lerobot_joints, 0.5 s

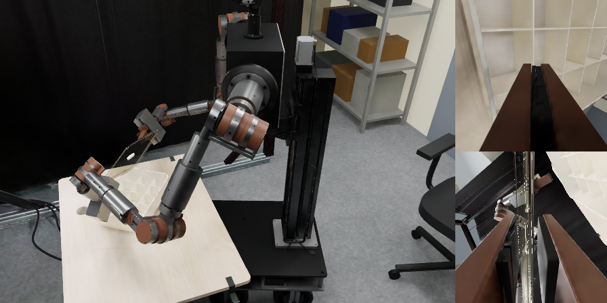R joints -92 85 102 -76 99 83 20, 531 -135 185, 14 99 0, -56 8 -82, 10. L joints -112 -68 124 -91 -62 79 -28, 574 222 116, -14 -56 -82, -21 -79 58, 0. Torso joints 503. Base. Camera 134 1371 1153, 2 -83 -56, -100 -2 0
{"right_j1.pos": -91.9, "right_j2.pos": 84.7, "right_j3.pos": 101.8, "right_j4.pos": -75.9, "right_j5.pos": 99.3, "right_j6.pos": 83.4, "right_j7.pos": 19.9, "right_grip.pos": 14, "left_j1.pos": -112.0, "left_j2.pos": -68.3, "left_j3.pos": 123.6, "left_j4.pos": -90.6, "left_j5.pos": -61.9, "left_j6.pos": 79.0, "left_j7.pos": -27.9, "left_grip.pos": 0, "t1.pos": 503.0, "forward.pos": 0.0, "left.pos": 0.0, "turn_left.pos": 0.0}

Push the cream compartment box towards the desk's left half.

{"right_j1.pos": -91.0, "right_j2.pos": 83.1, "right_j3.pos": 104.1, "right_j4.pos": -78.0, "right_j5.pos": 99.2, "right_j6.pos": 86.3, "right_j7.pos": 36.1, "right_grip.pos": 0, "left_j1.pos": -111.5, "left_j2.pos": -69.7, "left_j3.pos": 124.3, "left_j4.pos": -88.7, "left_j5.pos": -60.6, "left_j6.pos": 77.5, "left_j7.pos": -27.2, "left_grip.pos": 0, "t1.pos": 503.0, "forward.pos": 0.0, "left.pos": 0.0, "turn_left.pos": 0.0}
